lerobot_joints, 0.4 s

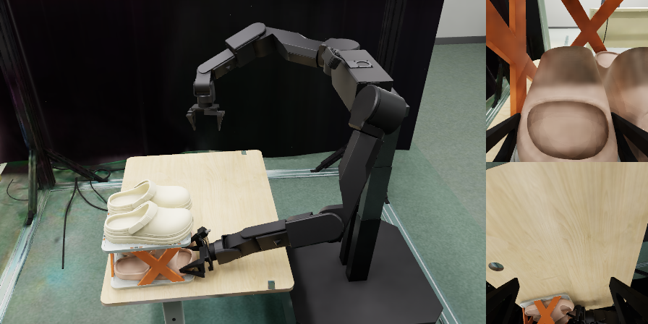R joints -88 43 112 -65 104 -52 -47, 499 -272 203, -1 22 -98, -97 23 7, 99. L joints 25 -21 -32 53 36 12 9, 602 291 47, 98 3 -20, 3 -100 -1, 93. Camera 513 1324 1122, -8 -82 -56, -99 10 0
{"right_j1.pos": -88.1, "right_j2.pos": 43.2, "right_j3.pos": 111.9, "right_j4.pos": -65.5, "right_j5.pos": 103.9, "right_j6.pos": -52.0, "right_j7.pos": -47.2, "right_grip.pos": 99, "left_j1.pos": 25.0, "left_j2.pos": -21.1, "left_j3.pos": -31.8, "left_j4.pos": 53.3, "left_j5.pos": 36.3, "left_j6.pos": 11.6, "left_j7.pos": 9.2, "left_grip.pos": 93}

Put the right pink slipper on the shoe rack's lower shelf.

{"right_j1.pos": -88.1, "right_j2.pos": 43.2, "right_j3.pos": 111.9, "right_j4.pos": -65.5, "right_j5.pos": 103.9, "right_j6.pos": -52.0, "right_j7.pos": -47.2, "right_grip.pos": 100, "left_j1.pos": 25.2, "left_j2.pos": -21.0, "left_j3.pos": -31.9, "left_j4.pos": 53.0, "left_j5.pos": 36.4, "left_j6.pos": 11.5, "left_j7.pos": 9.8, "left_grip.pos": 100}
